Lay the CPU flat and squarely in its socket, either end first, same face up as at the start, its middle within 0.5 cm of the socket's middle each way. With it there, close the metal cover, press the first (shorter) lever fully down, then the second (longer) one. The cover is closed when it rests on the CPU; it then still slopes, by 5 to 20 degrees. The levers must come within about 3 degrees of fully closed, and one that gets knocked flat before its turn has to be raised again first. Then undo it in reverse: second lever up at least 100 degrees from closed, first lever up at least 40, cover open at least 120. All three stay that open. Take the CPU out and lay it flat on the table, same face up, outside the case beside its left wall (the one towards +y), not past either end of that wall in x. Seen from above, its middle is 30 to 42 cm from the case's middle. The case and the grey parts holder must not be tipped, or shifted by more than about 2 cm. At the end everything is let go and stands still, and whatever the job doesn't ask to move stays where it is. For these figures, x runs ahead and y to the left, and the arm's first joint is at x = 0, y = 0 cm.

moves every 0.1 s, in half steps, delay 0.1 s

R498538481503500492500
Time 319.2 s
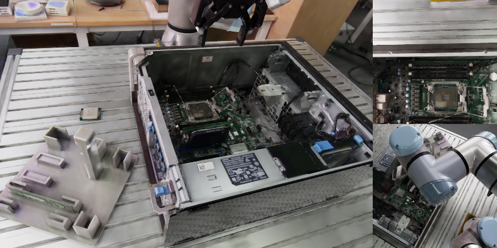C547 R528565371497600502596502528087

R491624449507498472500
R484696433508498456500
R485680450505500460500
R492592477503500479500
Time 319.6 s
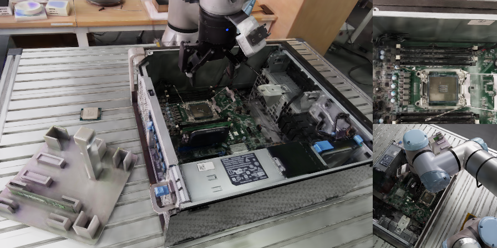C547 R527588363515599506594484529087

R497524495501500493500
hold
hold
hold
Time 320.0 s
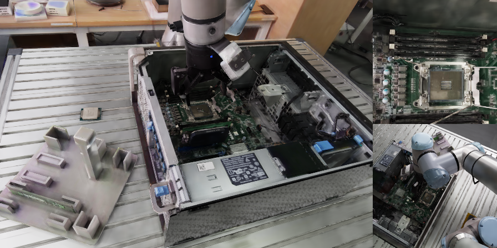C547 R526596361521597507593478528087

hold
R500512500498500501474
R503524501500500500474
R503526501500500500475
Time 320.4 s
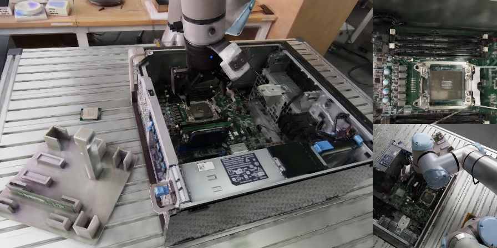C547 R526597361521598506593478529079

R505526502500500500491
R508528503
R511532504
R510526502
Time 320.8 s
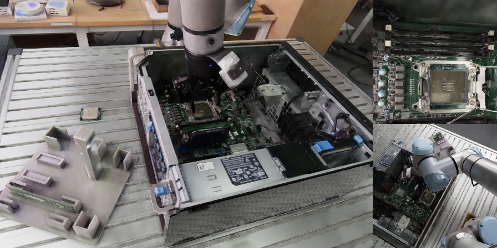C547 R527602361521598506593478529062

R515506504500500504500
R519490507498500510500
R516486506498498510500
R513486505498498510500
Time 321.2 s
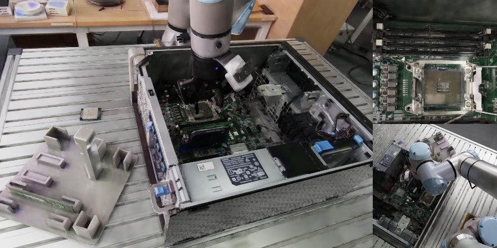C547 R529603362518598505594482529062

R517484503498500510500
R522478505495500513500
R522480505495500513500
R525482506495500513500
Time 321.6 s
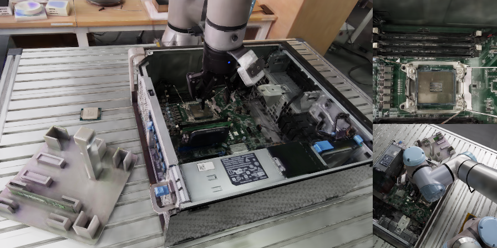C547 R533600363511599504595489529062

R526484508495500513500
R528484507495500513500
R528486507495500513500
R530490508495500513500
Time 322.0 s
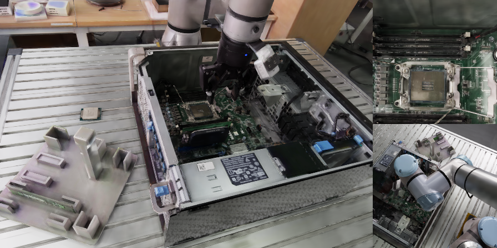C547 R538597365501600501596499529062

R529490506495500513500
R529494506495500513500
R528496507495500513500
R520498504498500510500
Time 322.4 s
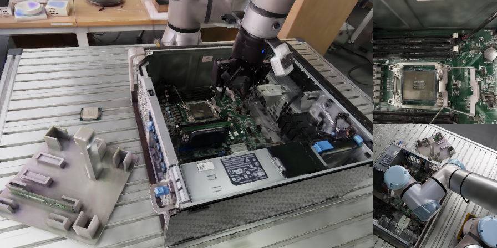C547 R543595366492600498595508529062

R507488501497500508500
R496476497498500510500
R495478498497500508500
R496478497498500505500
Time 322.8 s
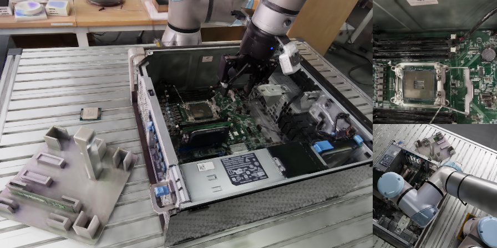C547 R543592366486599496595514529062

R497476499497500504500
R496466497498500505500
R496466497499500507500
R496466497499500507500
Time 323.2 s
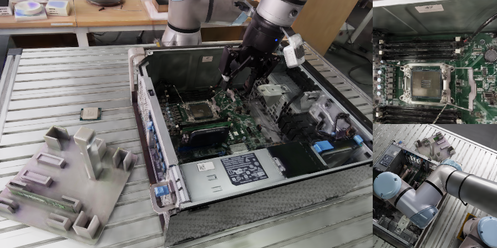C547 R543588366484599495594517529062

R496472497498500505500
R497482499
R499494498
hold
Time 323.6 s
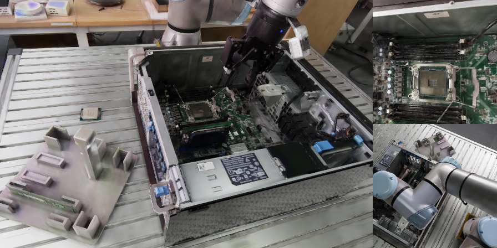C547 R542584366481598495594519529062

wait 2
R493498494500504500500
R474492481499516498500
R442484465498534496500
R407474453497552493500
R375468446497566493500
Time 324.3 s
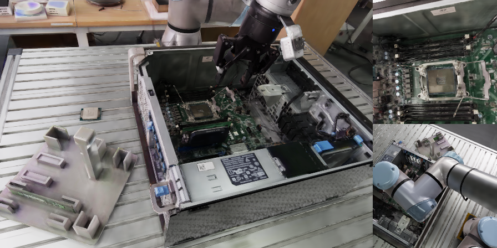C547 R535582362482598496597518515062

R347462446496578491500
R324458455497586488500
R305454470494592487500
R295450488495594489500
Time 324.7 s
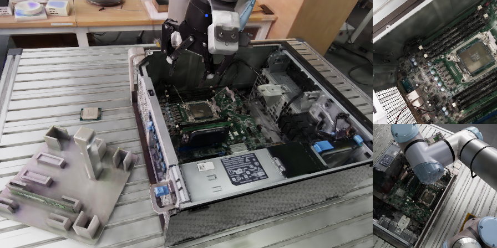C547 R507575353488599501593512466062

R292450509493596490500
R299452528494592492500
R313456544494586492500
R335458553496576491500
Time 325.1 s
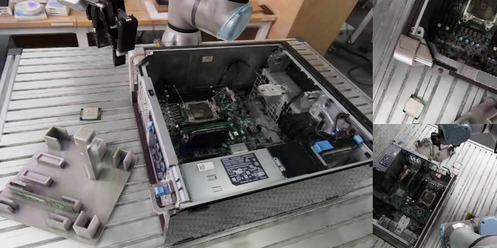C547 R465565356496600502552504415062

R364466555495564494500
R399474548496548495500
R439484531496530497500
R475492512499512498500
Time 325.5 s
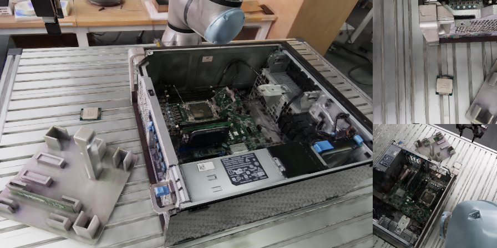C547 R445560364499600500523500403062

R495498503
hold
hold
hold
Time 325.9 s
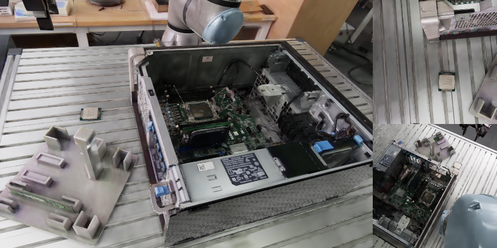C547 R443559365500600500520500402062

R497514499
R492548493
R485596487
R486636484
R492660488
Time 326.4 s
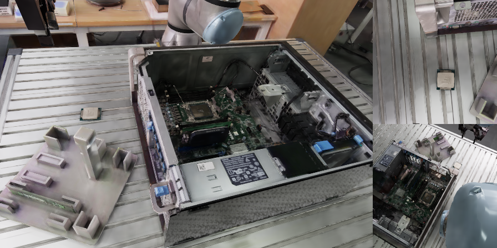C547 R441570363500600500520500402062

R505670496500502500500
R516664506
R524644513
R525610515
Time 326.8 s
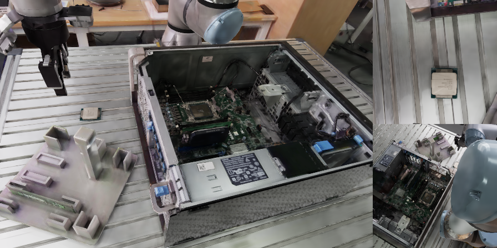C547 R443603363500600500519500402062

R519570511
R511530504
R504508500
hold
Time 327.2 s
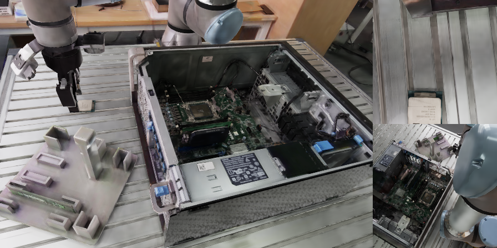C547 R445612365500600500519500402062

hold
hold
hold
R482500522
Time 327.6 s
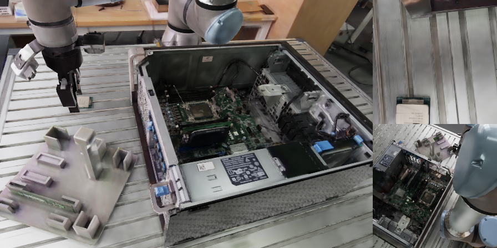C547 R445612365500600500519500402062

R449500561500502500500
R437500578
R459498550
R487498515
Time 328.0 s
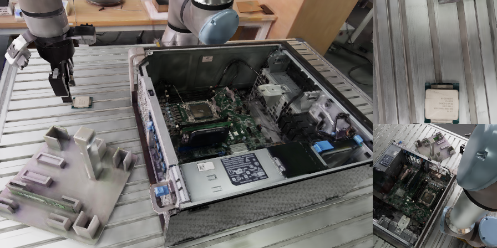C547 R438612374500600500518500402062

hold
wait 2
R507506501
R515512504
R521514503
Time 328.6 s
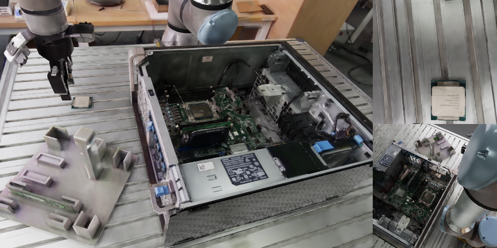C547 R438613375500600500518500402062

R521512503
R519512502
R517512503
R514510502
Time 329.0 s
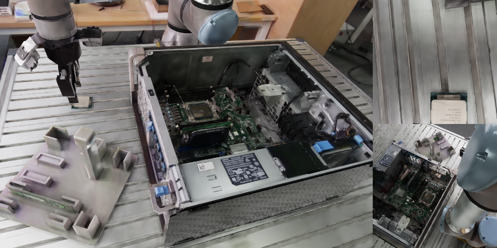C547 R441615376500600500518500402062

R513510500
R509506500
R507508501
R505510502
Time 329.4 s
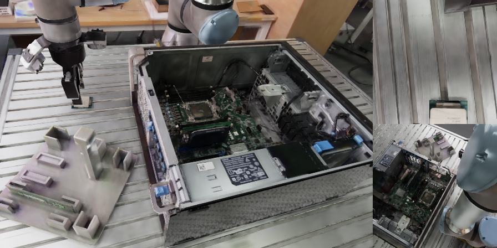C547 R443616376499600500518500402062

R504512500
R504512500
R504512500
R504510500
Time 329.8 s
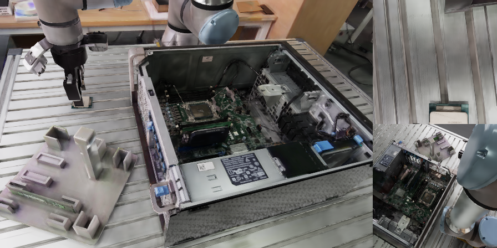C547 R443618376499600500518500402062

R503508501
R503508501
R503508501
R503508501
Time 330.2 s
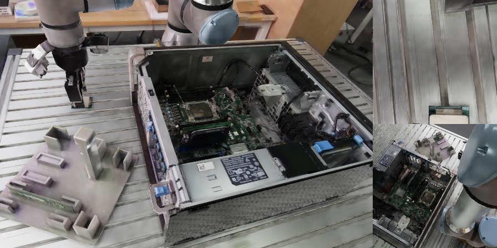C547 R444619376499600500518500402062

R502506499
R502508499
R500508500
R500508500
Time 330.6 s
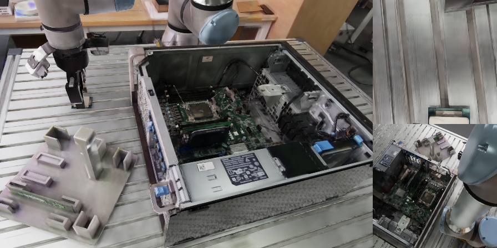C547 R444620376499600500518500402062

R501506502
R503506501
R501508502
R500508500
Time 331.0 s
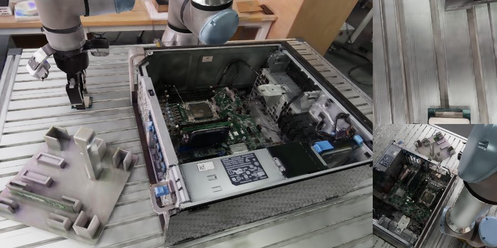C547 R444621376499600500518500402062

R500506500
hold
hold
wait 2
R500500500502500499468
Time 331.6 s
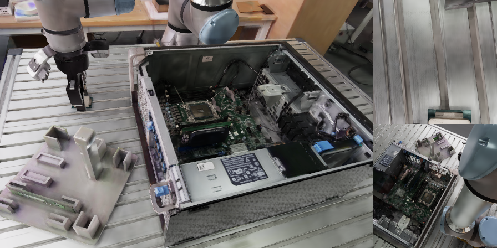C547 R444622376500600500518500402062

R500500500502500499468
R500500500500500500468
R502500499500500500484
R502500499499500498484
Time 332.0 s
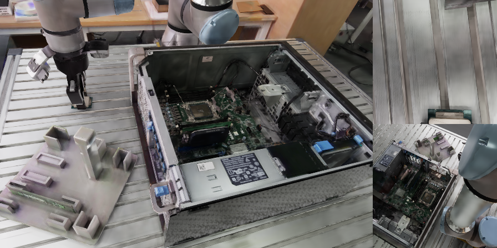C547 R444622376499600500518500402046

R503500501499500498484
hold
hold
hold
